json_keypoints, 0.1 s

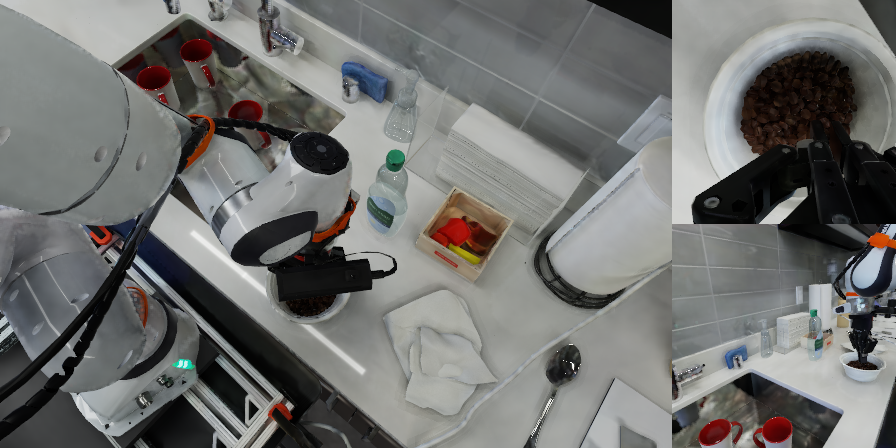R 249 -121 69, -14 3 -99, -77 63 13, 9. Camera 82 -335 822, 34 29 -90, 66 -75 1
{"arm": {"points": [266.0, -124.1, 187.9, 259.9, -130.1, 67.4, 237.8, -112.1, 71.0]}}

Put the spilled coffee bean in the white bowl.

{"arm": {"points": [267.4, -127.6, 179.3, 257.9, -132.5, 59.4, 242.7, -119.7, 61.8]}}
